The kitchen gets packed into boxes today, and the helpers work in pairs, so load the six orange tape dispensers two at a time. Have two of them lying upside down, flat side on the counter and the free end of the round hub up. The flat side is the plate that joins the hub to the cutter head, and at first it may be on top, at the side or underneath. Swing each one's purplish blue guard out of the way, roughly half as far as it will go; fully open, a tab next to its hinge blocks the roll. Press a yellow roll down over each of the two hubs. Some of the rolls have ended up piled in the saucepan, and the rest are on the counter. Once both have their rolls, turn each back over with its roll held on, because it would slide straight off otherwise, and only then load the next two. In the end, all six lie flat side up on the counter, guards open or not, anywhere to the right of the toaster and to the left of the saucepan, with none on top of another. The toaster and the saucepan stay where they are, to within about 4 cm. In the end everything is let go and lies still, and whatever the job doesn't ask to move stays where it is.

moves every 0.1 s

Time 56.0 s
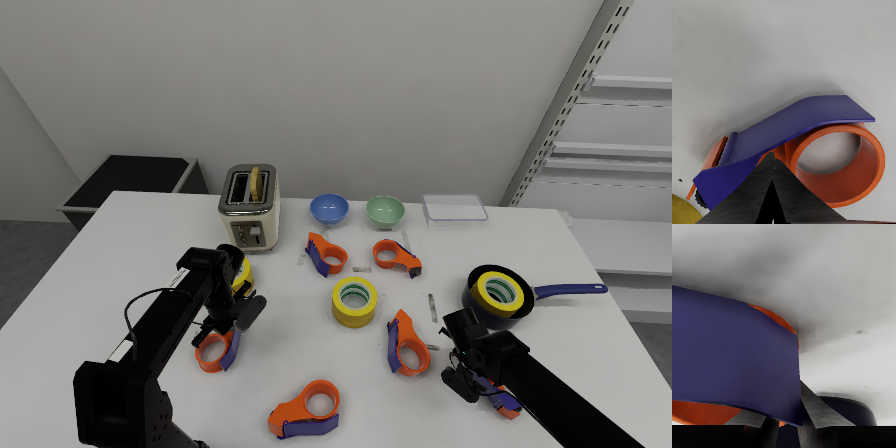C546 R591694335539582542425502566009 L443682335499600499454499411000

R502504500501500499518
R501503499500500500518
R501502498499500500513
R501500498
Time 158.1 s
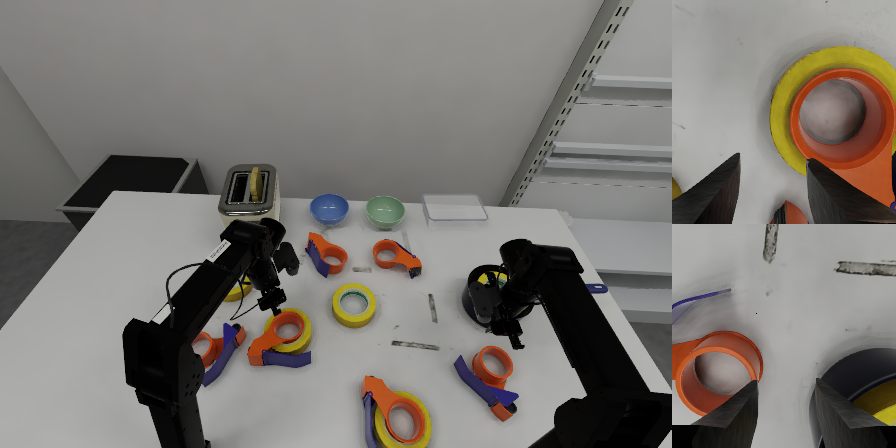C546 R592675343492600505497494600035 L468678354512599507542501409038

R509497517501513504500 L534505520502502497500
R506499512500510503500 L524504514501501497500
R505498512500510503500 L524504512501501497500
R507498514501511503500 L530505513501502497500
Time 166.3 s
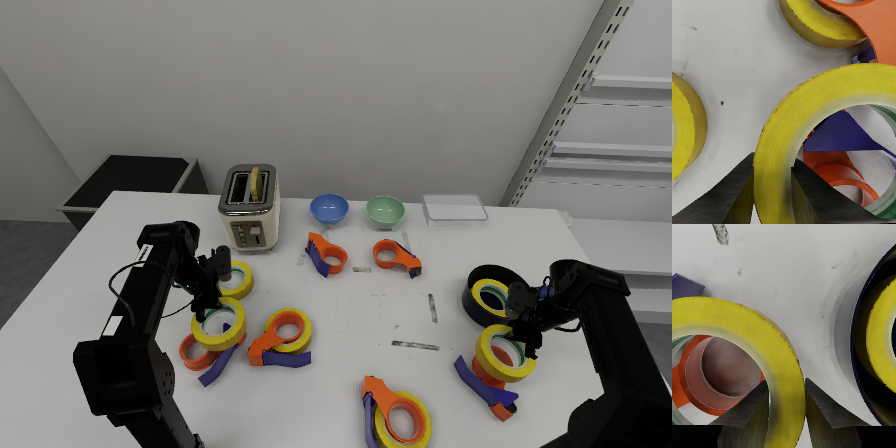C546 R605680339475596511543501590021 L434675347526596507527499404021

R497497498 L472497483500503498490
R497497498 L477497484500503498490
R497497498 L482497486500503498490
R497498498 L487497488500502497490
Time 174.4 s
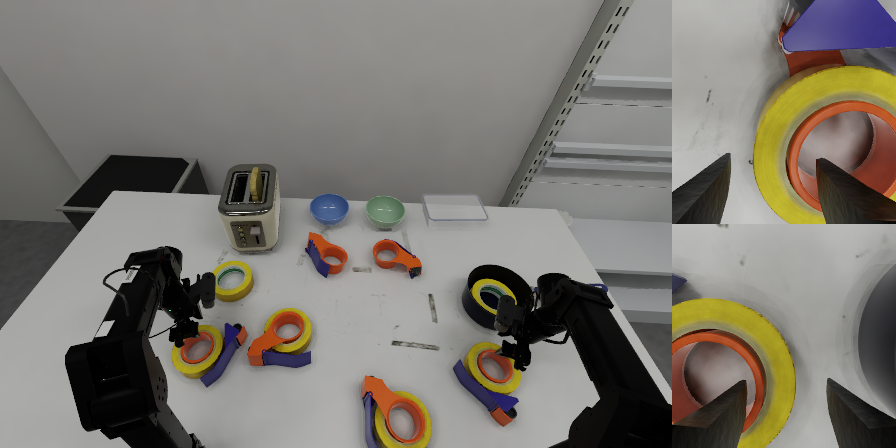C546 R604690337477597511542500591049 L420689339510600501524498403050

L494510499497498515500
L496522499499498508500
L497522501500499503500
L498517503
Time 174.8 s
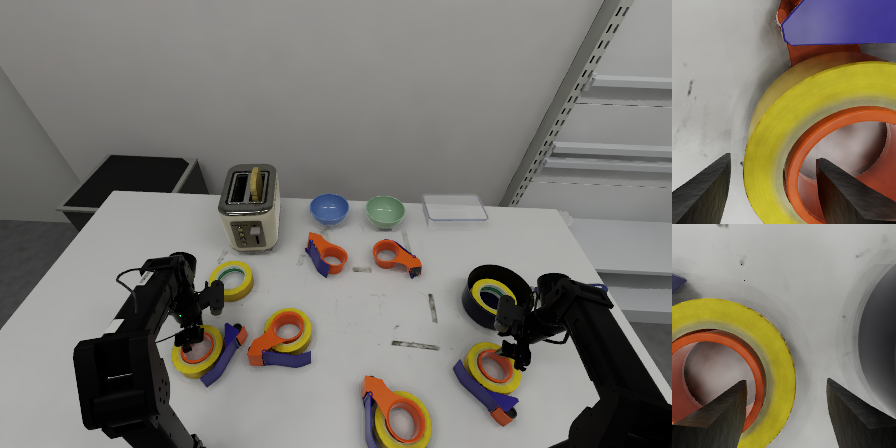C546 R604690337477597511542500591049 L419695338500600499526499403050

L499508503501500501460
L499503502501500501460
L499500501500500501464
L499500500500500500474
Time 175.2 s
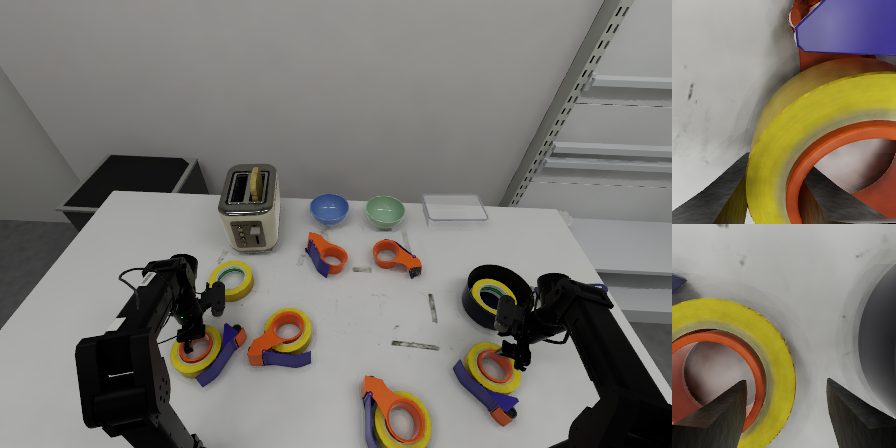C546 R604690337477597511542500591049 L419697338500600499526499403026

L499500500500500500475
L500500500500500500475
L501485500
L501470500
L502468500501501499490
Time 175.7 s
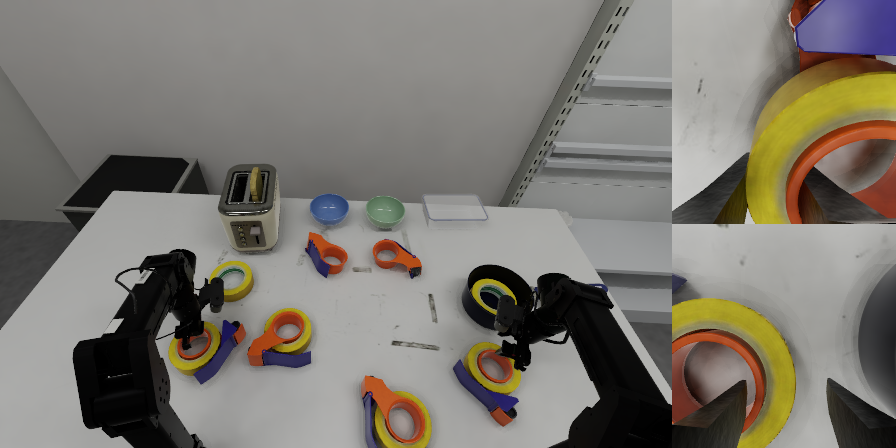C546 R604690337477597511542500591049 L419691339500600499526499403026

L510468499503503496490
L518467498505506492490
L522464499506507491490
L525464499507508490490
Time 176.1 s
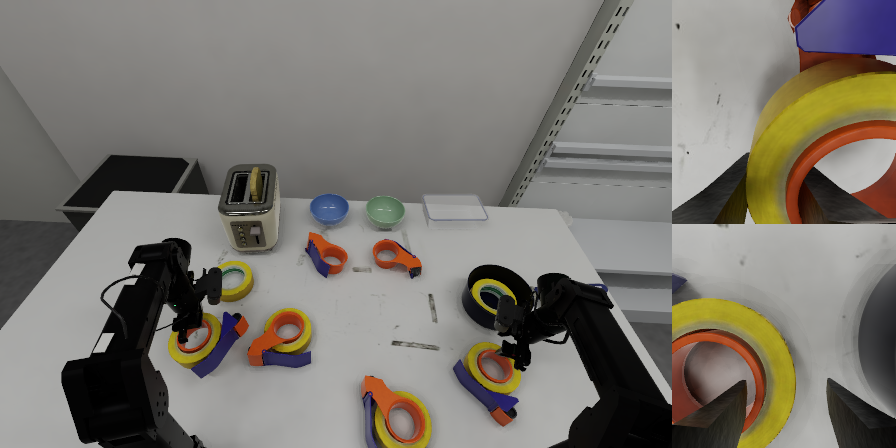C546 R604690337477597511542500591049 L424680339507600505521503402026

L526465499507509489490
L526466499508509488490
R497481501501501501500 L531463500510510487490
R494462501503503502500 L536460499511511485490
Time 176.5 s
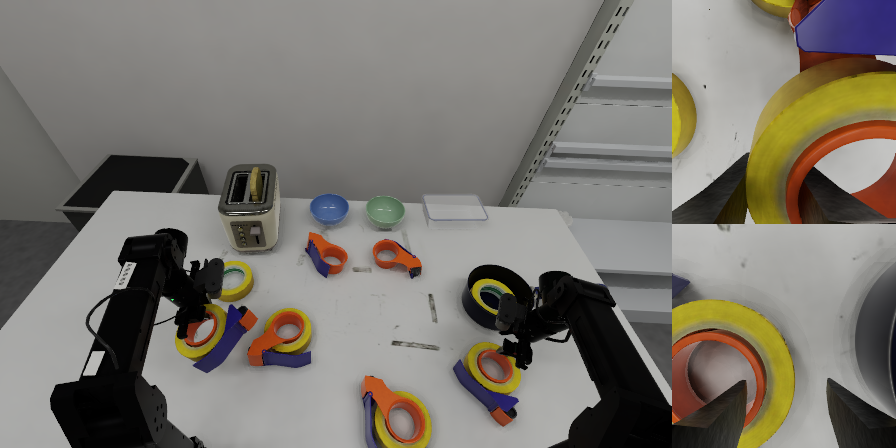C546 R603686337477597512543499590049 L434668339521597513511511401026

R481461501507507507500 L540463499512512483490
R470470500509509513500 L541468499512513482490
R465482502509510517500 L541476500512513483490
R465489503509509519500 L540481500513513483490
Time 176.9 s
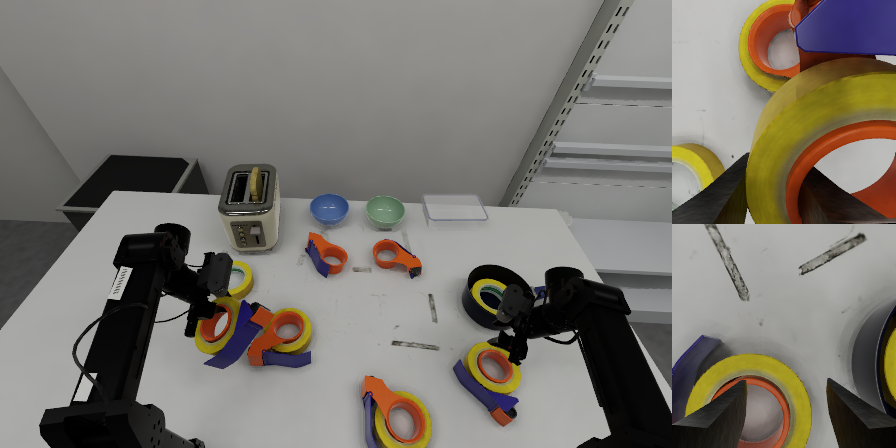C546 R594676337466591523551497586049 L445660339538590520501521402026

R465494505509508519500 L540487500513513482490
R465494506509508520500 L540490501513512482490
R465494506509507520500 L541491502513512481490
R465494507509507521500 L541490502514513481490
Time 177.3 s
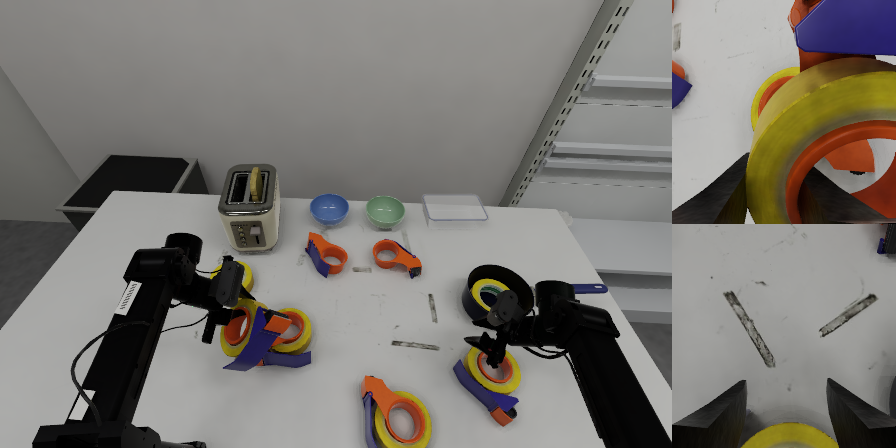C546 R581675337448577535559503581049 L459659338557579524492534406026

R464493507508506521500 L541489501514513481490
R463491507507504522500 L541488501514513481490
R462490507505501522500 L541487501514513480490
R461489507504500522500 L540487501513512480490
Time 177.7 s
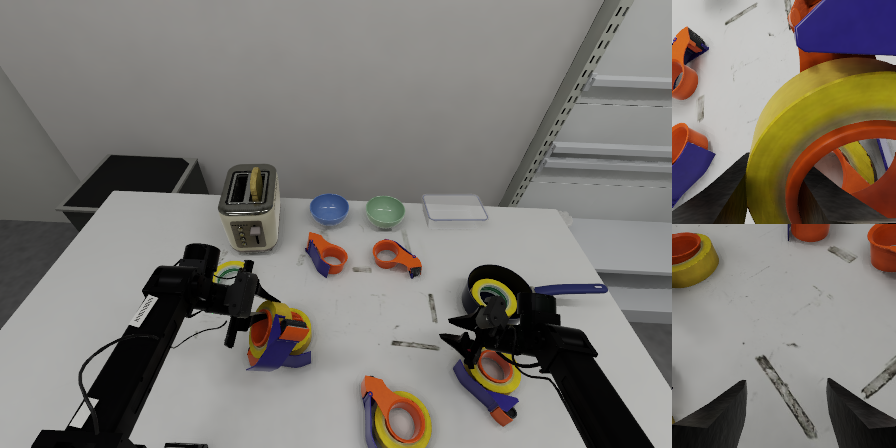C546 R565674338429556543559516579049 L474659338576561523485551415026

R461488506502497522500 L540485500513513480490
R462486506501495521500 L539482499513513480490
R464486505500492520500 L539480499513513480490
R465486504499491520500 L539478498513513480490
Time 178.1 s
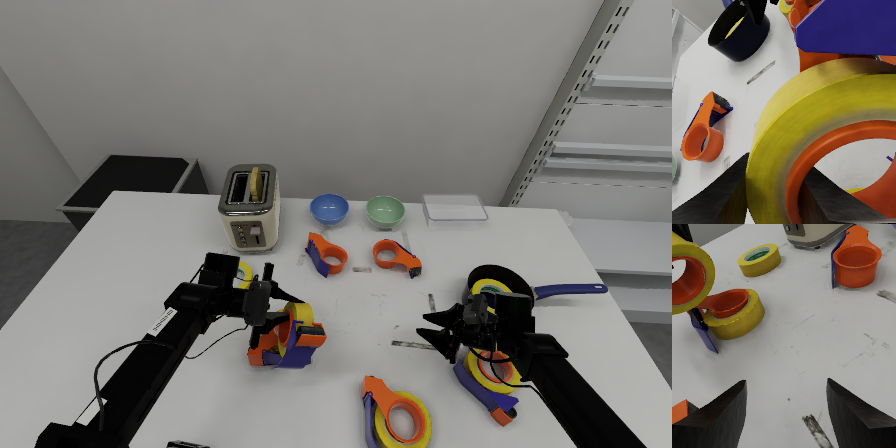C546 R550670339413535535546532583049 L487658338589542519486564425026

R465486503498490519500 L538475498514514480490
R465486503499489519500 L537472497514514480490
R468486503499489517500 L534472497513514481490
R473487503499490514500 L529475496511512484490
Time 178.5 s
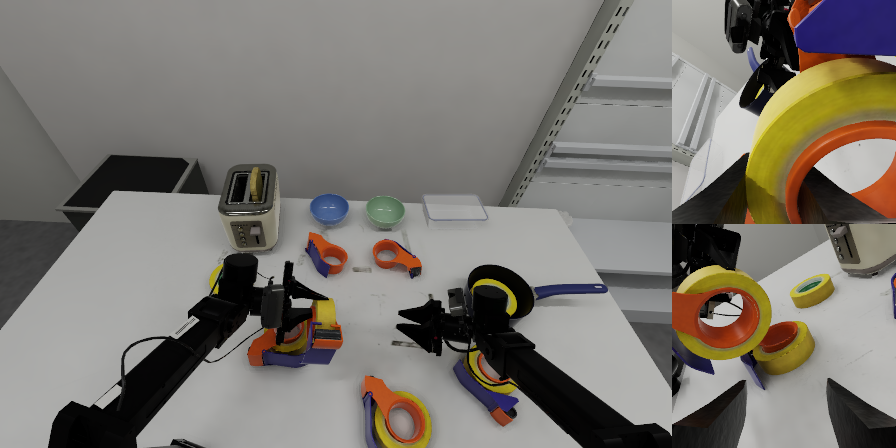C546 R537667339403515520525544586049 L500653338597520510491577436026

R478488502500492511500 L523477497509510487490
R487492502500496507500 L514482497506507492490
R490493502500497505500 L511484497506505493490
R490494502500496504500 L511487497506505494490
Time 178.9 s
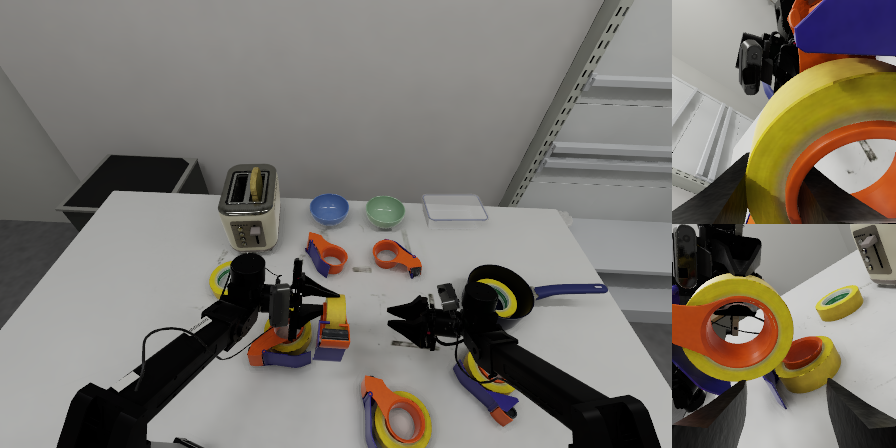C546 R532665339401507512514549586049 L506650338599511504494581442026

R489495501500496504500 L511487498506505494490
R490493502501497503500 L509487498505505494490
R491493503502497503500 L507487498505504495490
R492494503501497503500 L507488498505503495490
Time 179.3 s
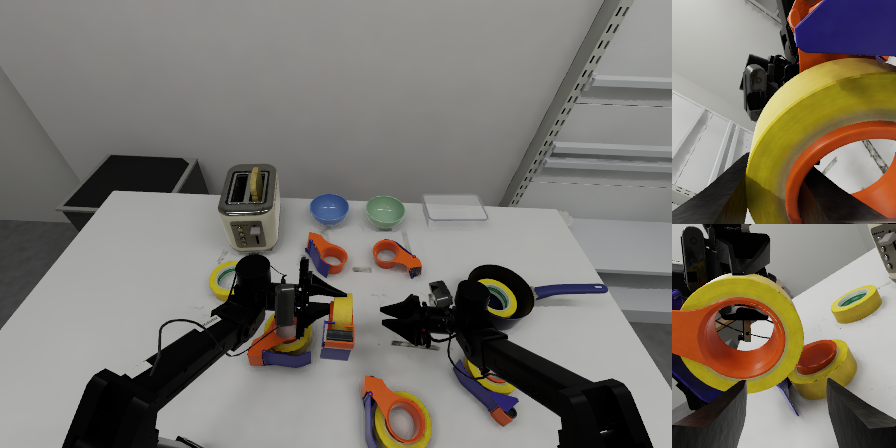C546 R528665339400503507507551586049 L509648337600505500495584445026

R492494502501497503500 L508489498504503495490
R493494502501497503500 L507490499504503496490
R496495502 L504490500504502497490
R498496502 L502491500503500498490
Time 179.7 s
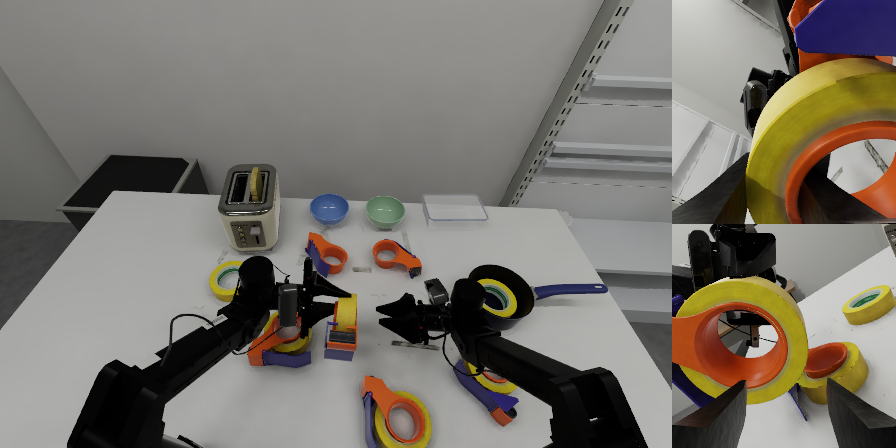C546 R526664339400501502502552585049 L511648337600503497496585447026

R499496502 L501491501503500498490
R499496502 L501491501503500498490
R499497502 L500491501503499498490
R499497502 L500492501
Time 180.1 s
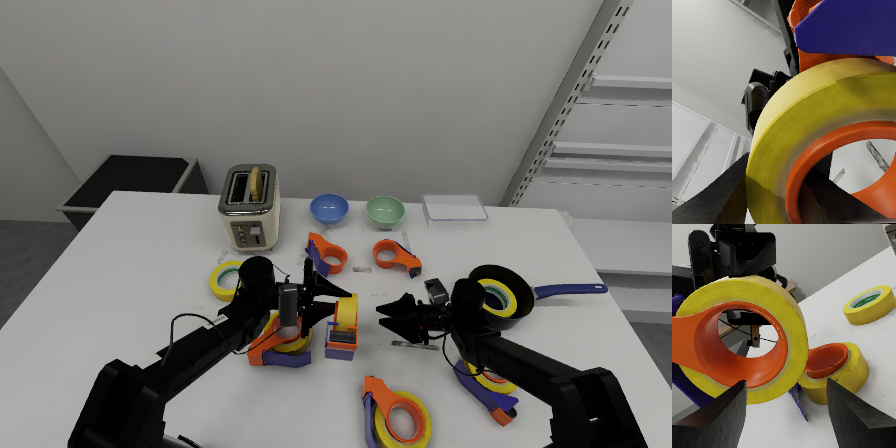C546 R526664339400501502502552585049 L512647336600502497497585447026

R499496503 L500492501
R499496503 L500492501
R499497502 L500492501
R499497502 L500492501
R499497502 L500492501
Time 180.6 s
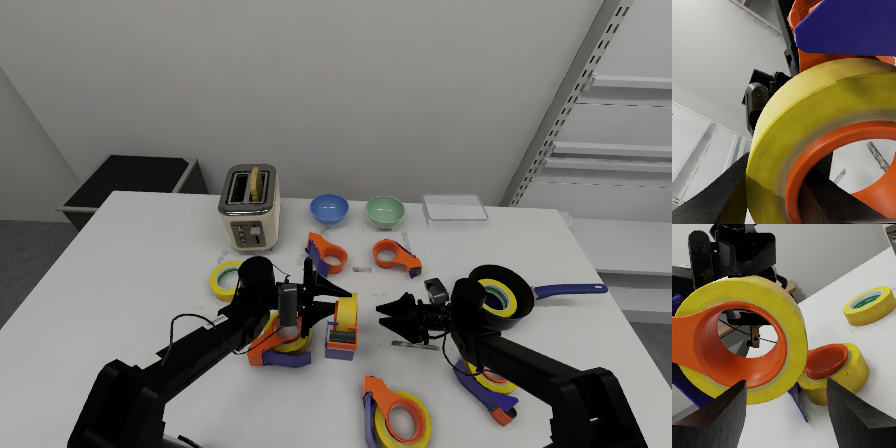C546 R526664339400501502502552586049 L512647336600502497497585448026

R499497502 L500494501
R499497502 L500496501
R499498502 L500497501
R499498502 L500497501
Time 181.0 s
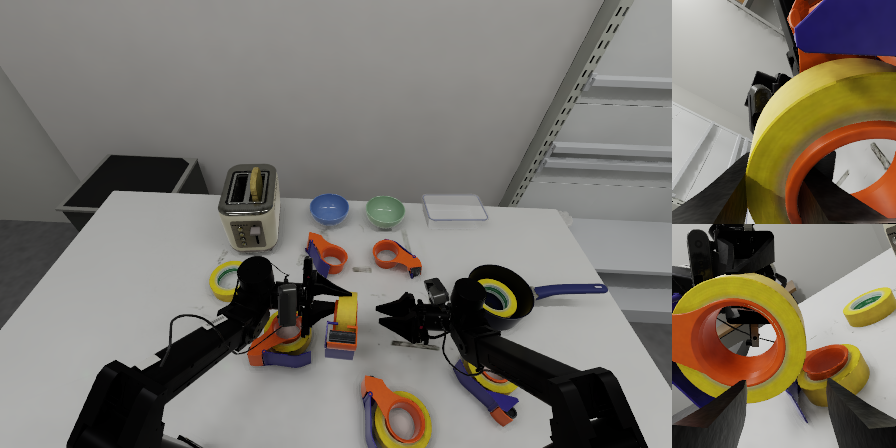C546 R526663339400500502502551586049 L512646336600501497497586448026

R499498502 L500497501
R499499502 L500498501
R500499502 L500498501
R500499502 L500498501
R500499502 L500498501
R500499502 L500498501
R500499502 L500498501
R500499502
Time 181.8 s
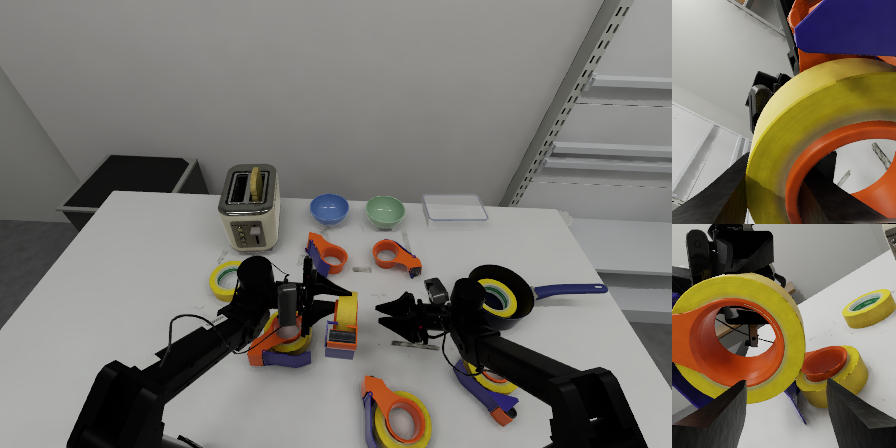C546 R526663339400500503503551586049 L512646336600501497498586449026

hold
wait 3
R487498503502501500500
R475496505504501500500
R481497504504501500500
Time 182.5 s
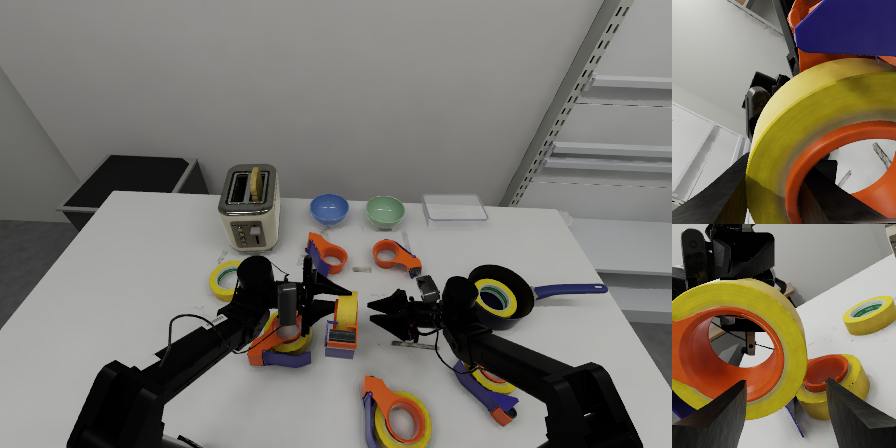C546 R520662340400500503503548588049 L512645336600501497498586449026

R484498504
R482498504502501501500
R482499503
R486499502
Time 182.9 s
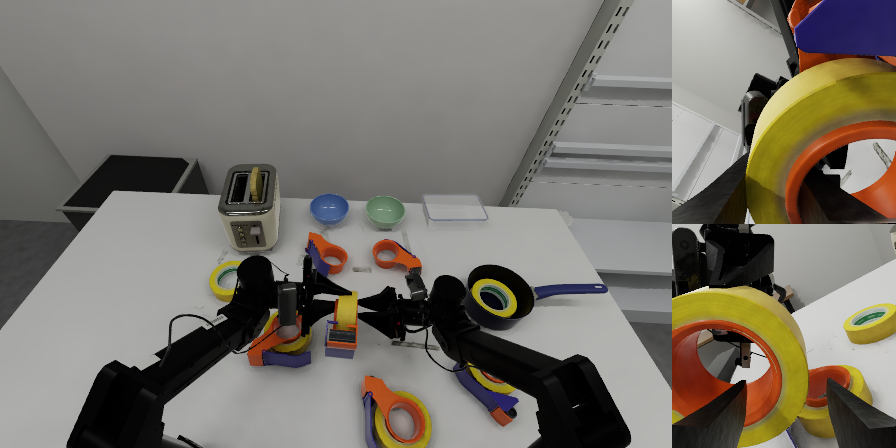C546 R514661341400499504503546589049 L512645337600501497498586449026

R488500501
R489501501
R491501501
R492500501
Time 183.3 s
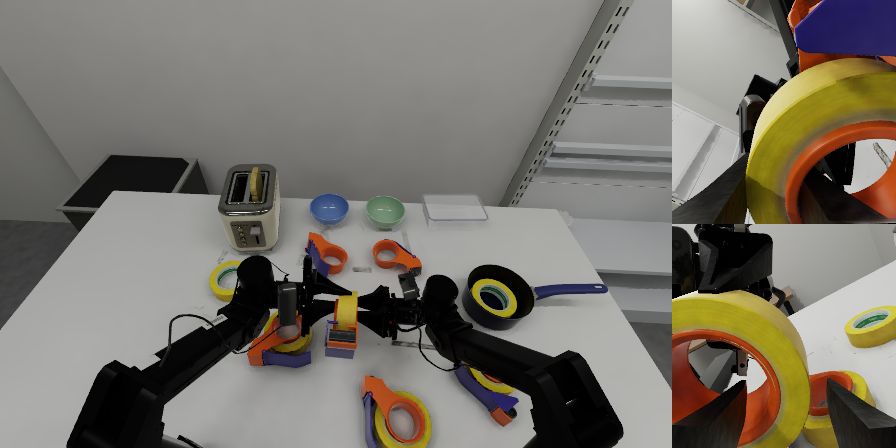C546 R510661342400499504503546589049 L512645337600501497498586449026

R494500500
R494501500
R493501501
R493501501
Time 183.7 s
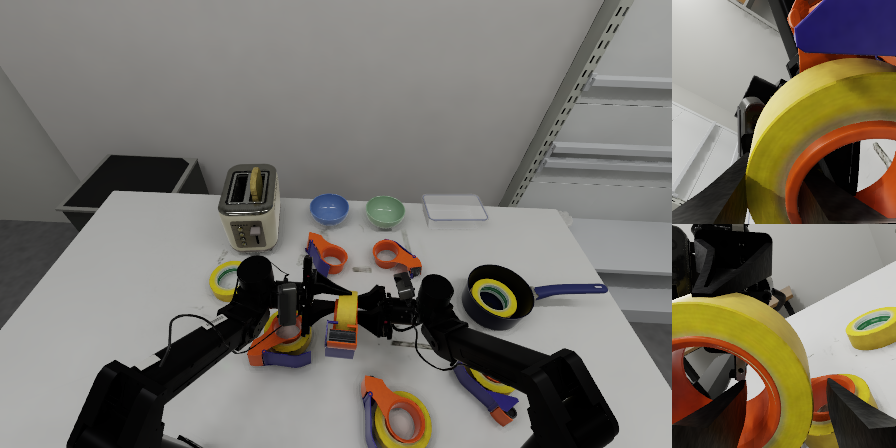C546 R508661342400499504503546589049 L512645337600501497498586449026

R496501500500500500460
R499501500500500500460
R500501500500500500464
R500501499501500499472
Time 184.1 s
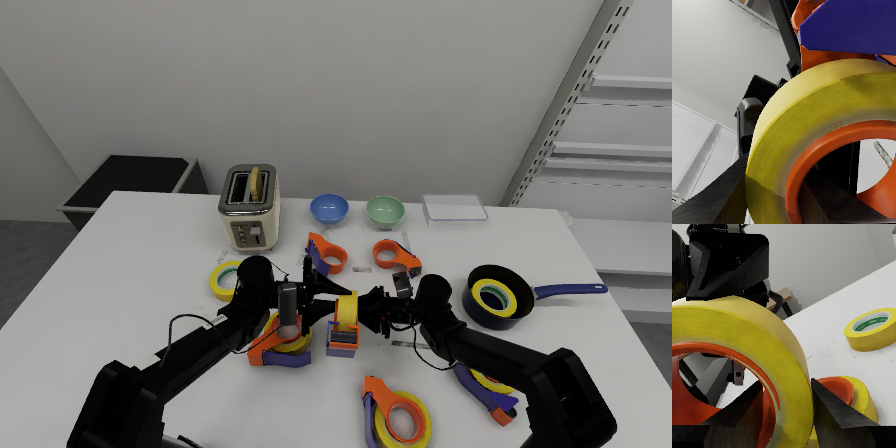C546 R508661342400499505504546589028 L512645337600501497498586449027

R500501499501500499472
R500502499501500500472
hold
hold
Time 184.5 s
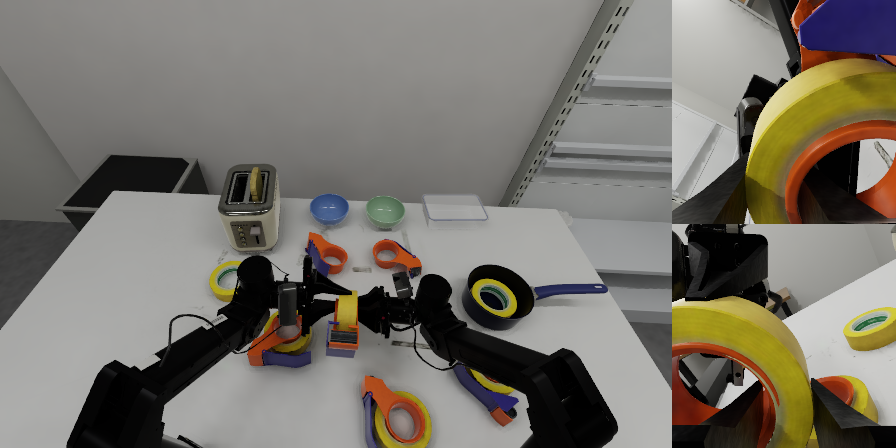C546 R508661342400500505505547588028 L512645337600501497498586449027

hold
hold
L500500500499500500523
L500500500499500500523
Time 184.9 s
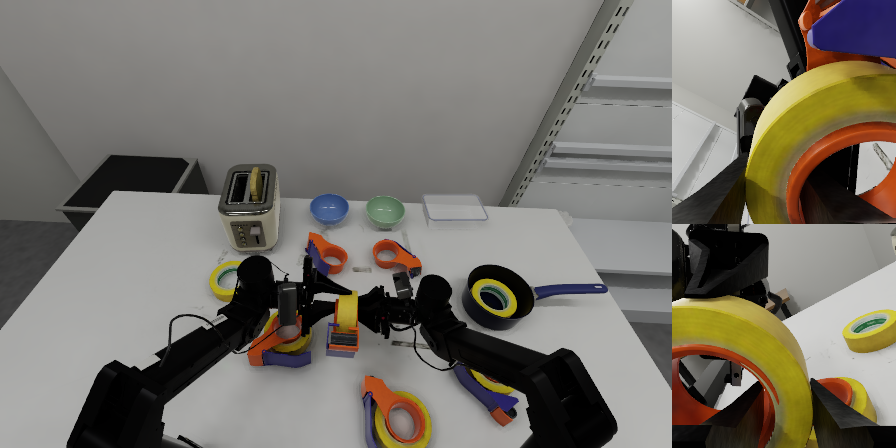C546 R508662342400499505505545589027 L512645337600501497498586448038

R500501499 L500500500500500500518
R500498500 L500503499
R500498500 L500503499
R500497501 L500503499
R500497501 L500503499
R507497500 L489503500
